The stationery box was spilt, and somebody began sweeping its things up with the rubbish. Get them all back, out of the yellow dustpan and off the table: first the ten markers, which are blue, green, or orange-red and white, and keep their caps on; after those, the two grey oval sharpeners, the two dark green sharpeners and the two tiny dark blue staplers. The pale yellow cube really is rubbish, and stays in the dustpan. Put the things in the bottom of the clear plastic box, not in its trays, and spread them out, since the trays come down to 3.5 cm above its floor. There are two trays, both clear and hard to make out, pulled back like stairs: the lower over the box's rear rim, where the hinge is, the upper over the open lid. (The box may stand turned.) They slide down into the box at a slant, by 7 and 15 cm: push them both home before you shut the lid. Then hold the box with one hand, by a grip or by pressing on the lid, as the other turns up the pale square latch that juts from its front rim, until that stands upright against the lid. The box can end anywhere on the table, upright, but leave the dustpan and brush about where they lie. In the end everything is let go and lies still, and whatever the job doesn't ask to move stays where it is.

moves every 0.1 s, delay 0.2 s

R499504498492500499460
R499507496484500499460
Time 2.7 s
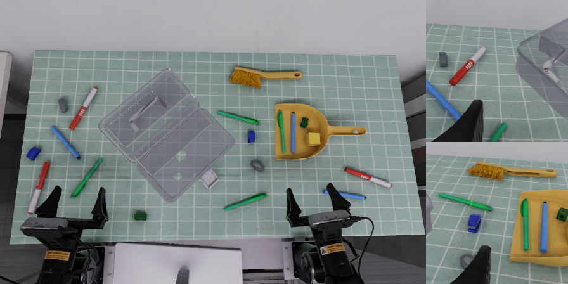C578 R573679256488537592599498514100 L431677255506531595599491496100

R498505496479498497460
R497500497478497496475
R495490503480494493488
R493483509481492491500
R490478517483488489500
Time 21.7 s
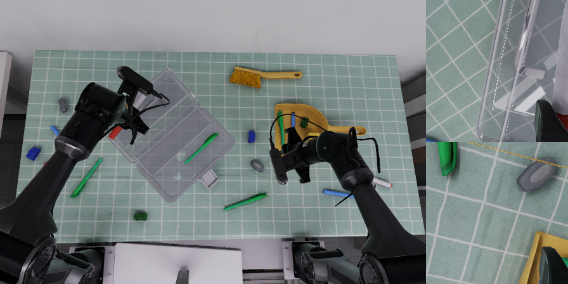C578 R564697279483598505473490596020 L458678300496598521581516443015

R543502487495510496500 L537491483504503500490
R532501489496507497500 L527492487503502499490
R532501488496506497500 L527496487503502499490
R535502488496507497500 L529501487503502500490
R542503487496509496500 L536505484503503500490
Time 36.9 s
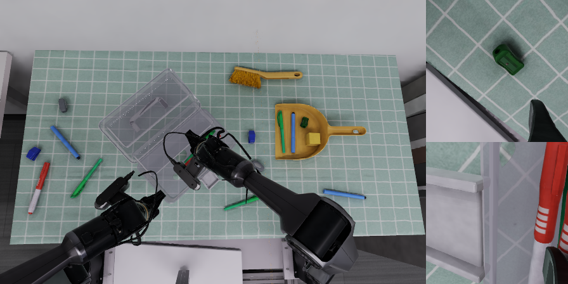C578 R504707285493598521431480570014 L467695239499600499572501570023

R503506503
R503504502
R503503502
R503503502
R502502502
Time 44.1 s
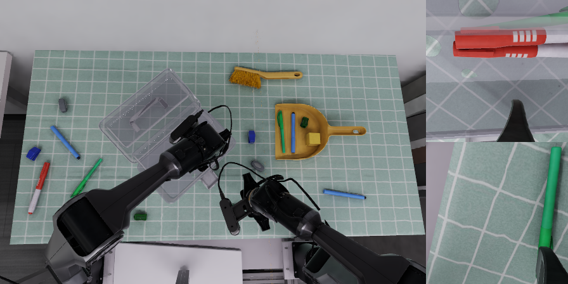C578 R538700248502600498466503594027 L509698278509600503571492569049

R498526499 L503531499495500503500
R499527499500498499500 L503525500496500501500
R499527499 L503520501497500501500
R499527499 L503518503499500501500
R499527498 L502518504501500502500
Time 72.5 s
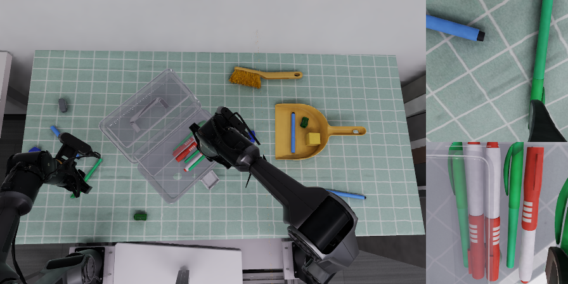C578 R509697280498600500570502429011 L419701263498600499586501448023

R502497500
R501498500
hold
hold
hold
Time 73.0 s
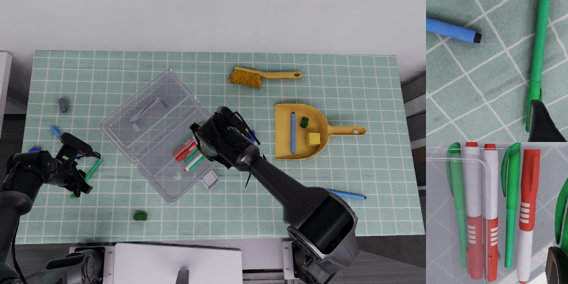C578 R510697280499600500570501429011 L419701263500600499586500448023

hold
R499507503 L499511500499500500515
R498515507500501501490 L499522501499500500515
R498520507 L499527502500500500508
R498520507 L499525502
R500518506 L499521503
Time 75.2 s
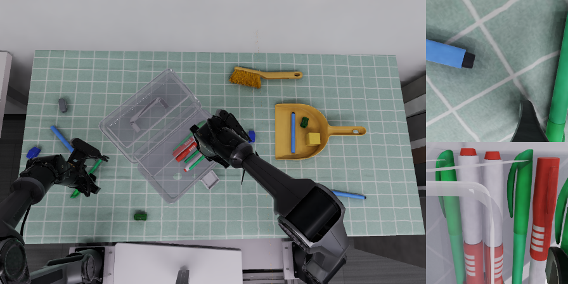C578 R510708282499600500569500428011 L419717263500600498586499448037

L500502501
L499502501
L499502501
hold
L500502501
R500500500500500500514 L500502501501501500462
R500500500500500500509 L500502501501501500462
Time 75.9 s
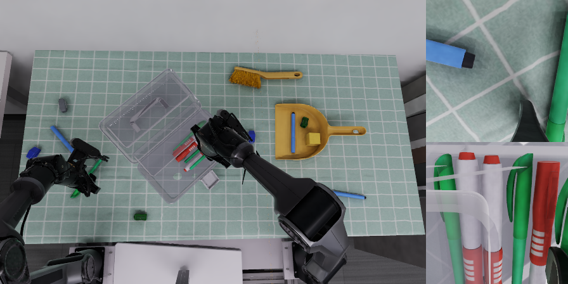C578 R510709282499600499569500428011 L419717263500600498586499448037

R500500500500500500505 L500502499500501500478
L501501498499500500490
L501501498499500500490
L501501498499500500490
L501501498
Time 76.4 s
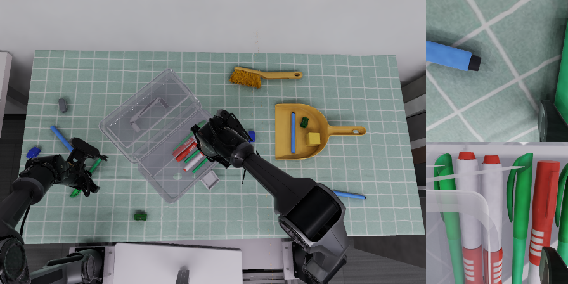C578 R510709282499600499569500428019 L419717264500600499585500448011

R499491499 L502487498
R499481498 L503473498
R500475498 L510463496
R500470499 L517456498501501500490
R500470499501499500500 L521454499502501500490
R500477499 L516465500
R508478501500496500500 L519468499502500500490
R515477503500494500500 L525468498503501500490
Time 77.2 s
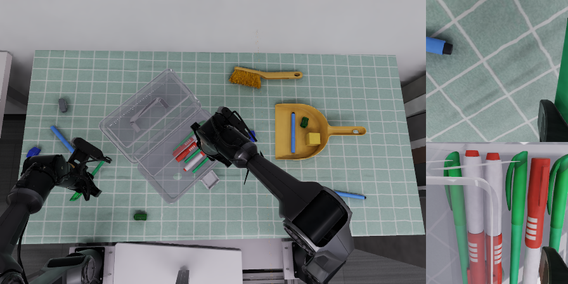C578 R510701282499600500569501428019 L425705261500600496584498446011

R521474505501493500500 L531465497503501500490
R518478503501494500500 L524471499
R522485503500493499500 L526472499503500500490
R527491503499491498500 L530472500503501500490
R532494504498490498500 L535470500503502500490
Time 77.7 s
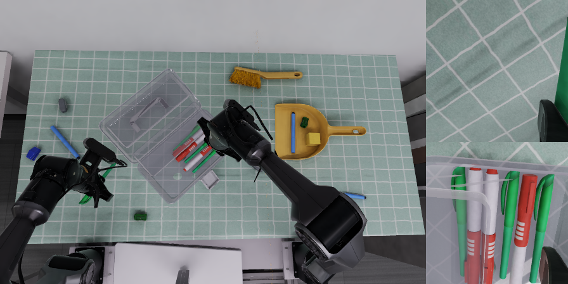C578 R516694285497600501575503434019 L436696258500600495582497443011

R526494503499492499500 L527474501
R526495503499492499500 L529480502503501500490
R527496503499491499500 L534485503503501500490
R530496505499490499500 L540487504502502500490
R524496504500492500500 L531490504
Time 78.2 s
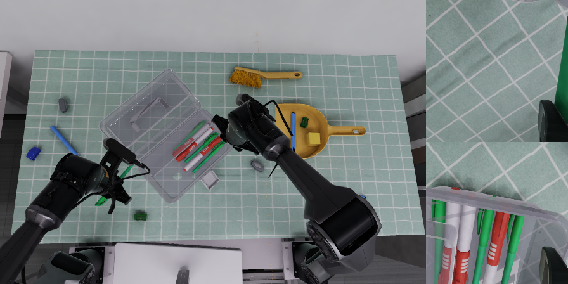C578 R526694287499600499582501443019 L449690257501600496580497440011

R524497504500492500500 L532491507502501500490
R526497505500491500500 L535492509503502499490
R530498507500490500500 L541492511503502499490
R523497505501492500500 L532492510503501499490
R523498505501492500500 L533492513504501498490
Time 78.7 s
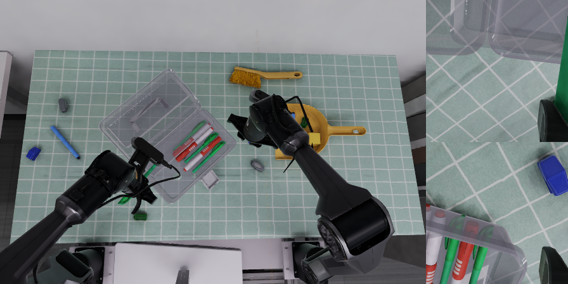C578 R540694290500600497589499454019 L466689259501600495577497437011

R524498507501491500500 L536492516504502498490
R529499509501490500500 L541492519504503497490
R523499508501492500500 L532492516504502498490
R523499507501491500500 L532494517504502497490
R524500508502491500500 L535496520504502497490
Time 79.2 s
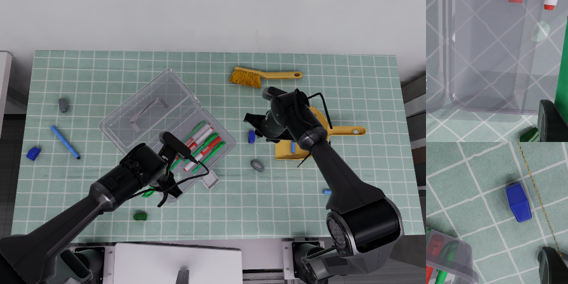C578 R551695292500600496593499464019 L480690263502600497575496434011

R529501509501490500500 L539498524504502497490
R522500507501492500500 L530497519503501497490
R522501507501491500500 L529499520503501498490
R524503508501491500500 L530501523503502498490
R526505508500491500500 L532502524503502498490
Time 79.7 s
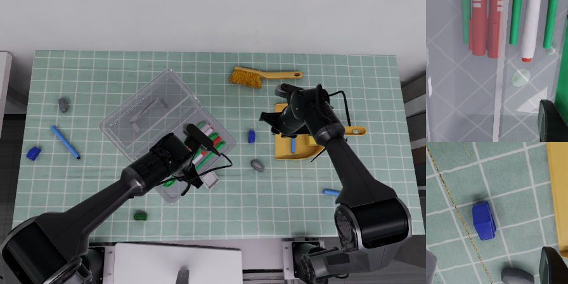C578 R561695295500600497597499476019 L492693270503600497572496431011

R523505507500492500500 L528501521503502498490
R520505507500493500500 L522499518503502498490
R517504507501494500500 L516496514502502498490
R514504507501494500500 L513494512502502498490
R512503507501495500500 L510493510
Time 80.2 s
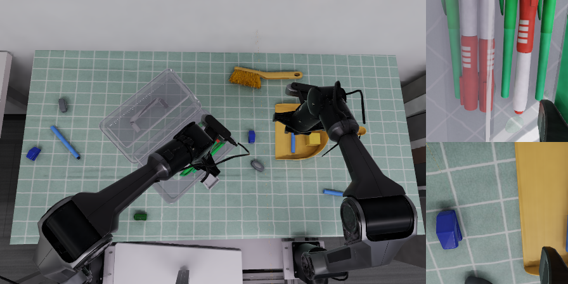C578 R571697297500600496599500486019 L502698277504600499571496430011

R509502506501496500500 L509492509
R508502506501497500500 L508492508
R508501507501497500500 L508491508
R508500507501497500500 L508491508
R508500508502497500500 L507491507
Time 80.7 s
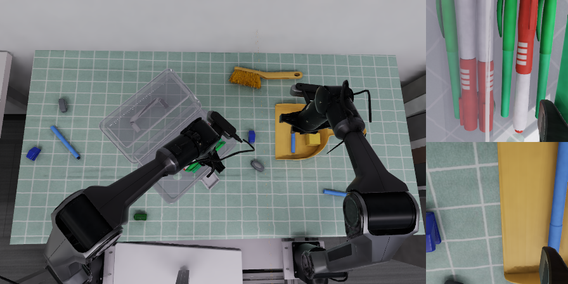C578 R575699298500600495600500491019 L505700279504600499570496429011

R505499507 L505490506
R502498507 L504489504
R500498506 L503489504
R500498505 L503488503
R500497505 L503489503
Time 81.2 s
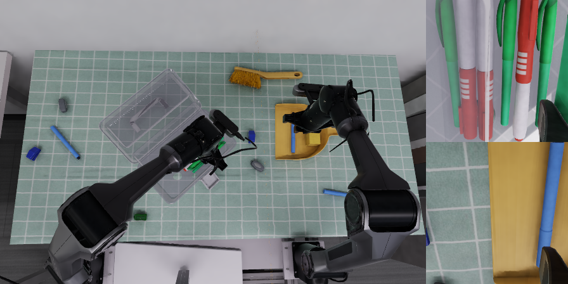C578 R577700299500600495600500494019 L506701281504600499570496429011

R500497505 L502490503
R500497505 L501492502
R500498503 L501494501
L501496501
L500496501
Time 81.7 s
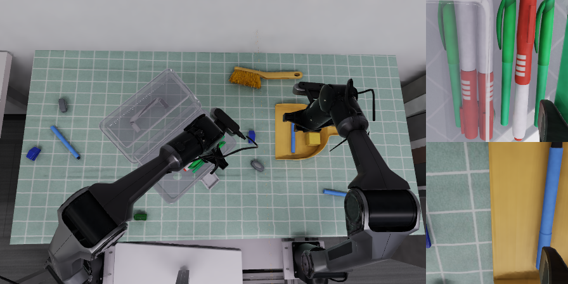C578 R577699300500600496600500494019 L506699281505600499570496429011

L500497500
hold
hold
hold
hold
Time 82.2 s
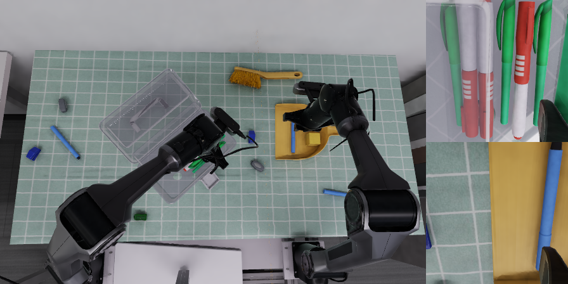C578 R577699300500600496600500494019 L507698281505600500570496429011

R500511502500500500517 L501509499499501502490
R499522504500500500517 L503517498498501503490
R499528503500500500508 L504522498497501504490
R499529500 L503524498497500504490
R499525498 L502522499497500504490
